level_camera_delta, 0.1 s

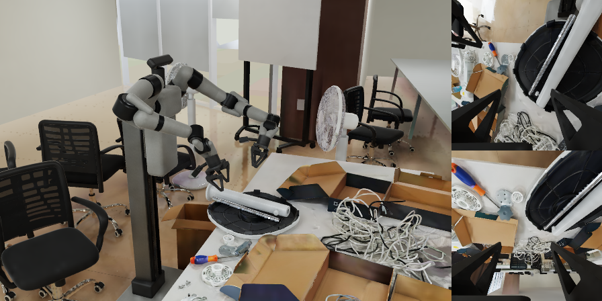R -7 716 1554, 41 91 -11, 26 0 97, 89. L 133 697 1722, -34 87 -37, 18 44 88, 89. Camera 968, 0 34 94, 100 0 0

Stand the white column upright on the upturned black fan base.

R500500500500500500500 L480525505514513495500
